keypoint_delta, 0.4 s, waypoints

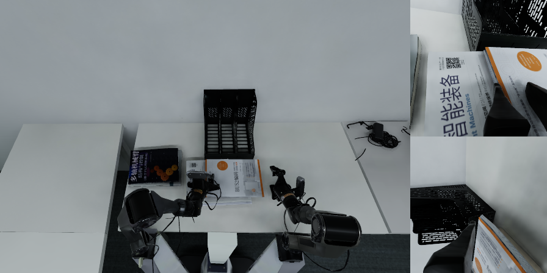R 283 938 389, -17 50 85, 9 87 -49, 99. L -11 938 400, 27 51 82, 96 -22 -18, 35. Camera 1021, -2 83 55, 100 3 0

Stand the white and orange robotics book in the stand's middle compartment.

R467512489457495488475497496 L498500501507498498499500501
